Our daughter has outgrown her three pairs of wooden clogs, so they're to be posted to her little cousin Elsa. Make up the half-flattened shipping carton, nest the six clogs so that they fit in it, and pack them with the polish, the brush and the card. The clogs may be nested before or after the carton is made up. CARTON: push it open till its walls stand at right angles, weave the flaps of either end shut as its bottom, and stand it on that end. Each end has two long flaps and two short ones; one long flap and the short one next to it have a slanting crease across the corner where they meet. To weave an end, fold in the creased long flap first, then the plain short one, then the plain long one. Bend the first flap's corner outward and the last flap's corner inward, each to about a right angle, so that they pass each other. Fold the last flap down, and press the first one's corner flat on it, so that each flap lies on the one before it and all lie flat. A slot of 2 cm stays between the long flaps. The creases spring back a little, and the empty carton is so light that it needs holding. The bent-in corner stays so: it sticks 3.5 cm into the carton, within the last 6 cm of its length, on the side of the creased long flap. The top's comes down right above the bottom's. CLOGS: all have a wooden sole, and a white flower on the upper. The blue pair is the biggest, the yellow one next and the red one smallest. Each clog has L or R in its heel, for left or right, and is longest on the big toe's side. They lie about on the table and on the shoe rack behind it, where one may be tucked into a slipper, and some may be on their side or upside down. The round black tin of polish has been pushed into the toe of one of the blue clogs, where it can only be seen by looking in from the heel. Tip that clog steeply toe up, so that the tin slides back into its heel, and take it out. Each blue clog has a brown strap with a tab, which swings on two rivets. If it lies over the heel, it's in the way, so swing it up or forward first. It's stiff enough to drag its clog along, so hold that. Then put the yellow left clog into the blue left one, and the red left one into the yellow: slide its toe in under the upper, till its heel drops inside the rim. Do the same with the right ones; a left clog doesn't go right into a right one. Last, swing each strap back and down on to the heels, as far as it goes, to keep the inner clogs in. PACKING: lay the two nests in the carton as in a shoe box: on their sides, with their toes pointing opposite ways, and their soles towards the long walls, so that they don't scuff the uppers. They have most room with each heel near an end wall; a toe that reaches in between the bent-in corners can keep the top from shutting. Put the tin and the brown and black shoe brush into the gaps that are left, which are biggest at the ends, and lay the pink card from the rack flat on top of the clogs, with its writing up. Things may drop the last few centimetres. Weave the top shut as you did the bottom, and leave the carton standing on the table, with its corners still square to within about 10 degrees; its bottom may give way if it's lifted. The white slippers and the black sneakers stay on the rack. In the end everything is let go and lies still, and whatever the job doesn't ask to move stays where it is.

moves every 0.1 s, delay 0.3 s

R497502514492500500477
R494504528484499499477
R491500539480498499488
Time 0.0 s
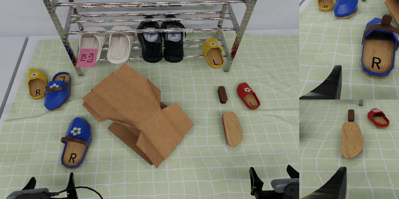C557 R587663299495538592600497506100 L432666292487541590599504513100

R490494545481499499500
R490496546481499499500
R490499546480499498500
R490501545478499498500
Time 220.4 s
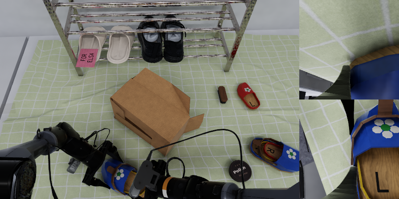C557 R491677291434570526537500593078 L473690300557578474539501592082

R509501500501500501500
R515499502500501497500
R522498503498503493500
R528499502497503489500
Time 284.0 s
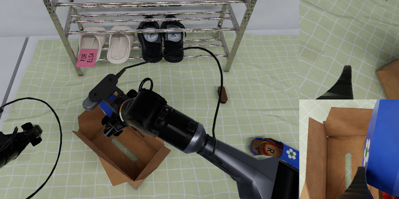C557 R480632326467583544564485575062 L419637311491576564587475542079

L478508490497494509500
L479507490497494508500
L479508490497495507500
L481507490497495506500
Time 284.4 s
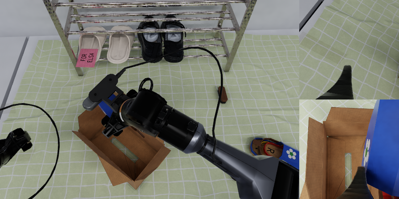C557 R480632326467584544564485575062 L410639307478577560586486549079

L484507491497496506500
L485506492497497506500
L485506492497497506500
L485506492498496505500
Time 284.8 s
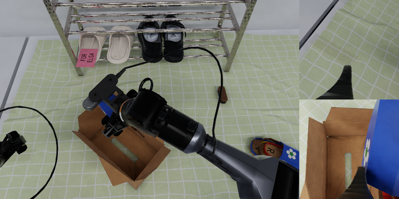C557 R480632326467584544564485575062 L406640305471576558585492553079

L487506492498497505500
L490506493498497504500
L492505495498498503500
L494505496498498502500
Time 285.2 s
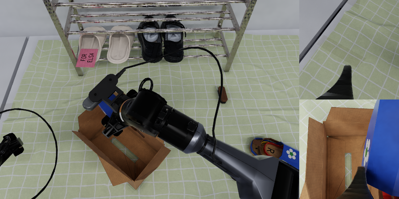C557 R480632326467584544564485575062 L403641304467576556584496554079

L494504496
L495504496
L495504496
L496504497
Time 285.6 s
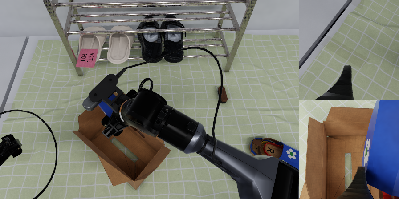C557 R480632326467584544564485575062 L402641303465575555583498555079

L497503498
L498502499
hold
hold
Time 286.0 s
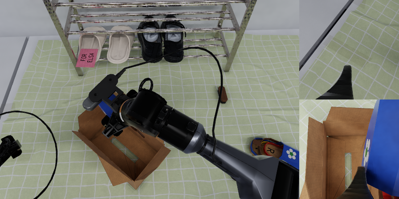C557 R480632326467584544564485575062 L401642303464576555583499556079

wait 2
R499515500498500497490
R497530500496501495490
R497533500495502494490
R495542500494502493490
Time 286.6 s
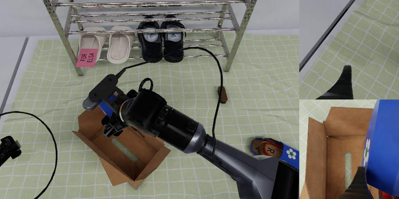C557 R480632326468584544564485575062 L401642303463576554583500556079

R495546500493502492490
R496540499494502493490
R499541499494502492490
R501542498493501492490
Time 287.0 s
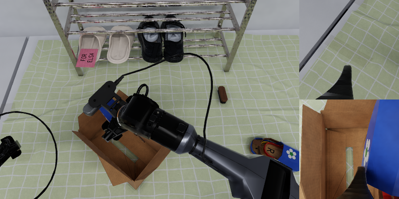C557 R480641326473587541565485575062 L401642303463576554583500556079

R504544497493501491490
R506545497492501491490
R507543497493501491490
R507538497493500493490
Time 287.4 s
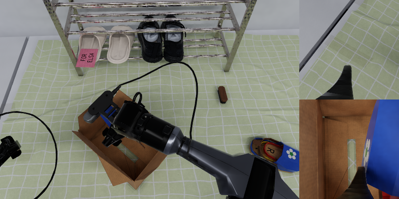C557 R480653325481591537565483574062 L401642303463576554583500556079

R506530497495500495490
R507524497496500497490
R507519498
R507516499
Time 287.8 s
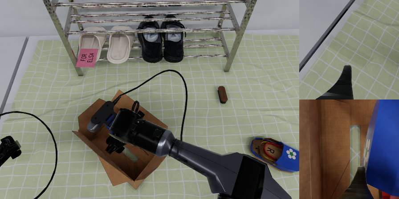C557 R482666323491595531563482576062 L401642303463576554583500556079

R505509500
R504504501
R504504501
R506505501
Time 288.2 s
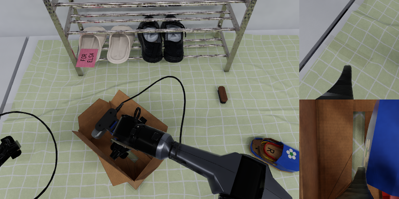C557 R485671322493595529561481577062 L401642303463576554583500556079

R506507501
R506507501
R505505502
R504503503
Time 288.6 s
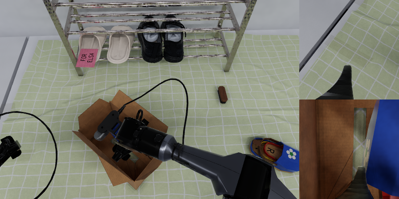C557 R486673321492595529561482577062 L401642303463576554583500556079

R503501504
R502500504
R502500504
R502500503
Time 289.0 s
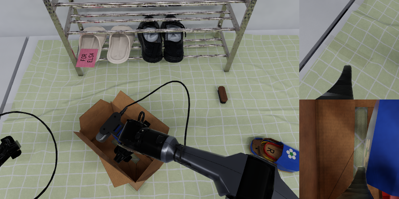C557 R487674321492595529561482577062 L401642303463576554583500556079

hold
hold
hold
hold
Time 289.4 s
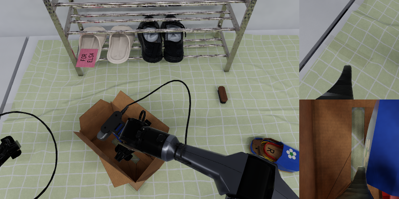C557 R487674322492595529562482576062 L401642303463576554583500556079

R499500499500500500514
R500500499500500500512
R500500499500500500510
R500503499
R501506499
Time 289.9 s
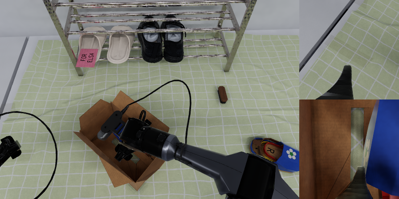C557 R487673322491595529563482576068 L401642303463576554583500556079

R501506499
R500492499
R500478500
R491460504502500503500
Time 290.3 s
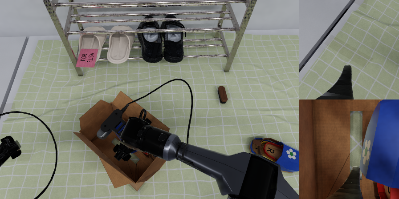C557 R487672322490595530563483576073 L401642303463576554583500556079

R482448505505500508500
R480440505508499512500
R482437504509499514500
R492433500510500515500
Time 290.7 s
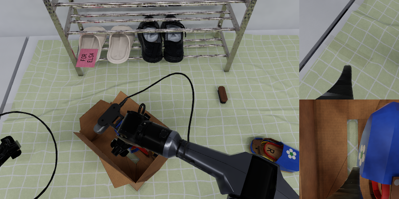C557 R485663324488594532564483575073 L401642303463576554583500556079

R500428499510501516500
R517446497505507513527
R530467496500511511527
R531487495496512507514
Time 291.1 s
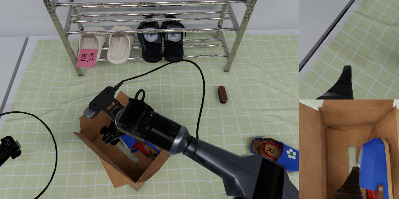C557 R479644326473587541567487573073 L401642303463576554583500556079

R536501497493513505500
R539506497492514504500
R536506497492513504500
R536505496491514505500
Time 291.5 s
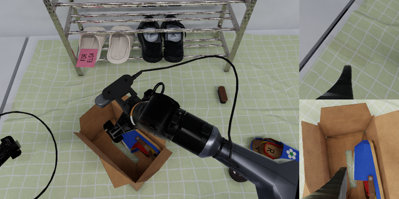C557 R487632324468584544575494565099 L401642303463576554583500556079

R538506495490514506500
R535506495491513505500
R536507495490514505500
R538507494490514505500
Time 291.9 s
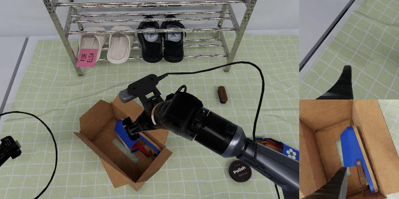C557 R500634324472586542585502553099 L401642303463576554583500556079

R535507494491513505500
R536507494491513505500
R538507494490514505500
R535507494491513505500
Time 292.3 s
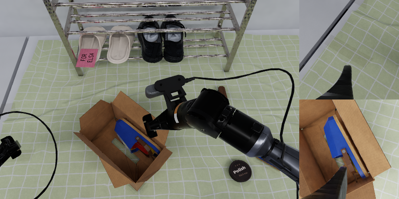C557 R513636323475589537592510538099 L401642303463576554583500556079

R536507493490514505500
R539508492489514504500
R535508492490513504500
R537510491489514504500
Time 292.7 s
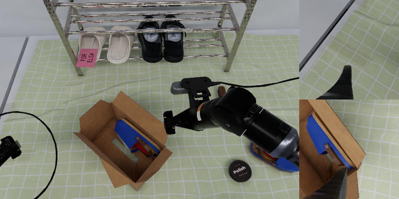C557 R525637322476591533596518522099 L401642303463576554583500556079

R539511490488515505500
R533509491490513504500
R532510491489514505500
R534512490489516505500
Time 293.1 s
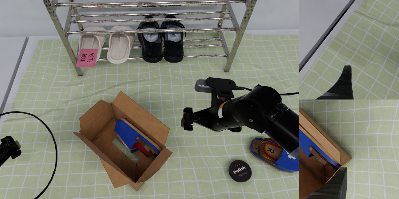C557 R537639322476593529597524504099 L401642303463576554583500556079

R538515490488519507500
R537516489488520508500
R533516490488521508500
R531515490489521508500
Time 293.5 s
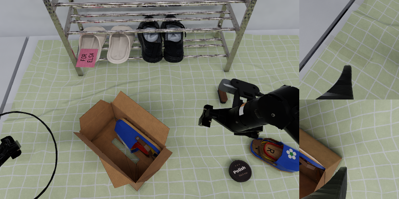C557 R549642321476594524594528483099 L401642303463576554583500556079

R529515491489521509500
R529515491490521509500
R528516491490521509500
R527516491490521509500
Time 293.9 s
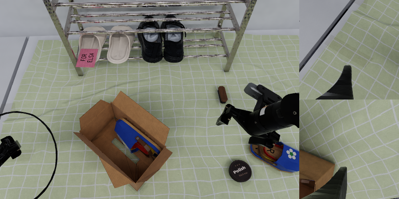C557 R562646320474594521584532457099 L401642303463576554583500556079

R527515491490521509500
R527515492490521510500
R526515492490522510500
R526516491490522510500
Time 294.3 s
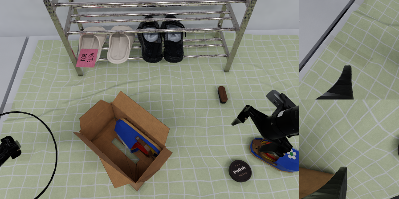C557 R572651319471594519568534435099 L401642303463576554583500556079

R526517492489521510500
R526518492489521511500
R525518492489521511500
R524517492489521511500
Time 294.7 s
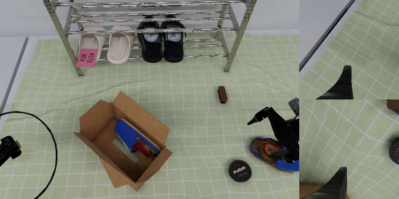C557 R583655318469593520546533418099 L401642303463576554583500556079

R524517492489521511500
R525517493489522511500
R524517493490522512500
R524517493490522512500
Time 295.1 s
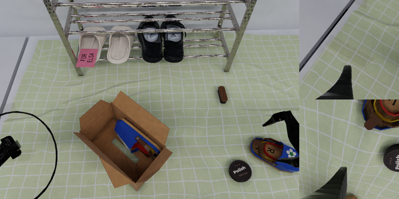C557 R595660317466592520518527405099 L401642303463576554583500556079

R524517493490522512500
R524517493490521512500
R514511495493514509500
R513508497494513508500
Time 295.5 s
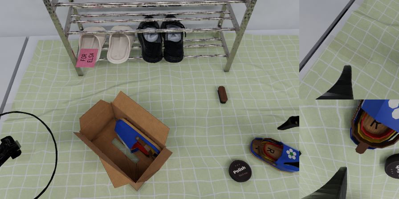C557 R605666316463591521491518402099 L401642303463576554583500556079

R512507499495513508500
R514507499495514508500
R508505499497509507500
R506504500497507506500
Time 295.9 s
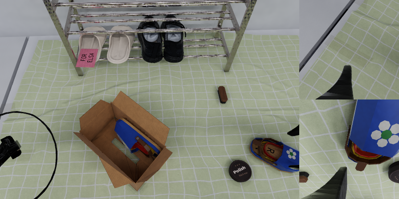C557 R611669314461590520475511404099 L401642303463576554583500556079

R506503500497507506500
R506503500497507506500
R505503499497507506500
R504503499498506506500
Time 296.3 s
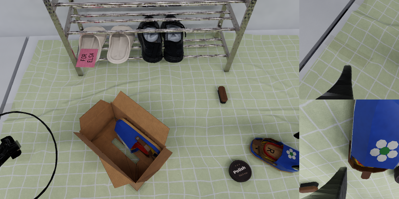C557 R616671314460589521464506407099 L401642303463576554583500556079

R503503499498506506500
R503503500498506506500
R501501500498504505500
R499500501499502504500
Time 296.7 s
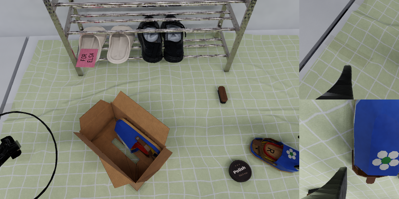C557 R619673314460589522457503410099 L401642303463576554583500556079

R497499501499501504500
R496500500500500504500
R496500500500500504500
R496500500500500504500
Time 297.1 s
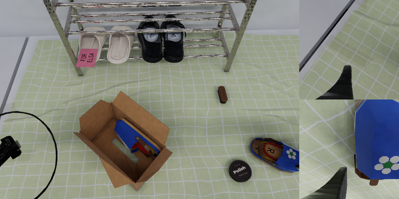C557 R620673314459589523454501411099 L401642303463576554583500556079

R496500500500500503500
R497499500
hold
hold
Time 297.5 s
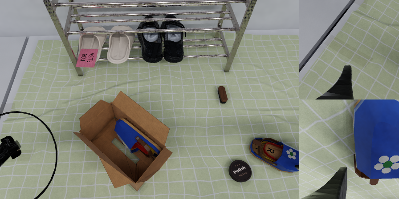C557 R620674314458588522453500412099 L401642303463576554583500556079

hold
hold
R498514500502499504500
R496524500503498507500
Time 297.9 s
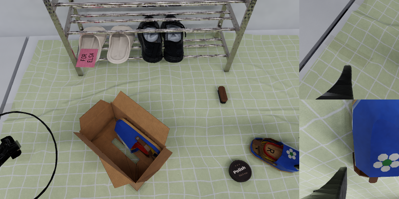C557 R619673314457587522453499412099 L401642303463576554583500556079

R495526500504498507500
R495525500503499506500
R496523501503500504500
R496521501502500504500
R496519501502500503500
